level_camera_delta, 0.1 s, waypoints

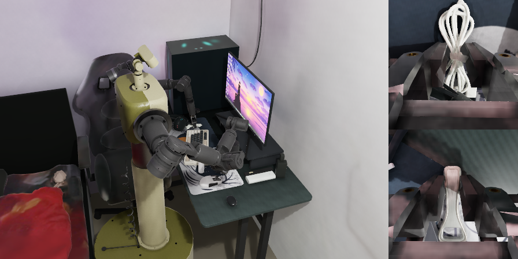R 215 1300 1546, 11 98 19, 72 5 -70, 17. L -1 1302 1959, 14 99 3, 20 0 -98, 20. Camera 1320, 0 56 83, 100 0 0

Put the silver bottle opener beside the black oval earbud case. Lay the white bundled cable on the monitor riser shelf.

R500499501500500500483 L500499502500499500480
